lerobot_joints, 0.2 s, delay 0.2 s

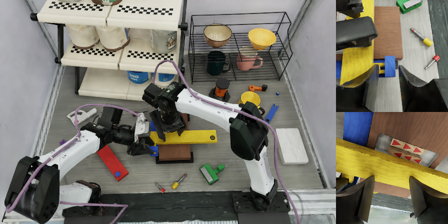R joints 52 118 102 -68 6 31, 236 12 102, 14 5 -99, 36 -93 0, 56. L joints -23 70 35 -19 58 47, 183 86 111, -5 -90 -43, -100 3 6, 32. Camera -193 21 953, 53 0 -85, -2 -100 -1
{"right_j1.pos": 52.3, "right_j2.pos": 117.6, "right_j3.pos": 102.4, "right_j4.pos": -68.3, "right_j5.pos": 5.9, "right_j6.pos": 31.4, "right_grip.pos": 54, "left_j1.pos": -22.9, "left_j2.pos": 70.2, "left_j3.pos": 34.8, "left_j4.pos": -19.4, "left_j5.pos": 57.8, "left_j6.pos": 47.1, "left_grip.pos": 31}

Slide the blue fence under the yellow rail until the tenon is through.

{"right_j1.pos": 52.2, "right_j2.pos": 119.1, "right_j3.pos": 101.2, "right_j4.pos": -68.1, "right_j5.pos": 5.9, "right_j6.pos": 31.3, "right_grip.pos": 54, "left_j1.pos": -18.7, "left_j2.pos": 69.0, "left_j3.pos": 38.2, "left_j4.pos": -28.6, "left_j5.pos": 59.4, "left_j6.pos": 53.4, "left_grip.pos": 31}
